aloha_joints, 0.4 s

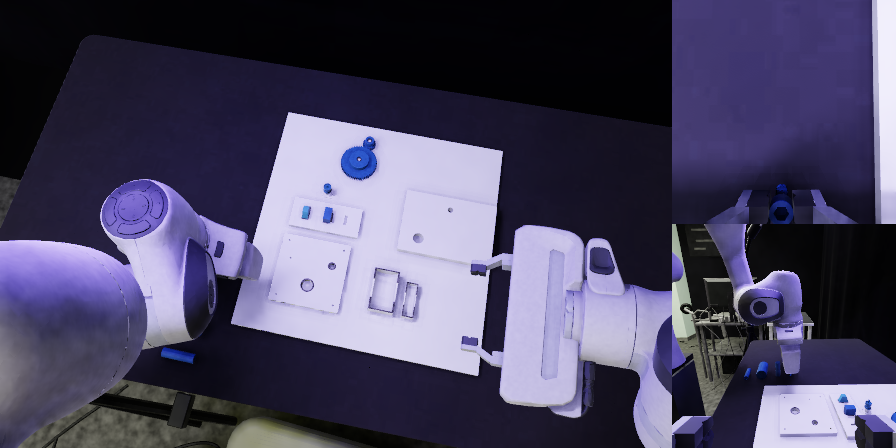R joints -94 63 78 -141 11 134 -67, 449 -185 210, -1 95 -31, 100 1 0, 77. L joints -33 29 19 -141 -39 169 65, 464 200 31, 6 2 -100, 4 -100 -1, 11. Camera 305 -50 807, 33 7 -94, 22 -98 0
[-0.569, 0.505, 0.326, -2.454, -0.689, 2.947, 1.140, 0.15, -1.638, 1.100, 1.355, -2.467, 0.190, 2.346, -1.173, 0.99]

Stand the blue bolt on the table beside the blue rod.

[-0.567, 0.495, 0.328, -2.457, -0.692, 2.941, 1.167, 0.00, -1.638, 1.100, 1.355, -2.467, 0.190, 2.346, -1.173, 1.00]
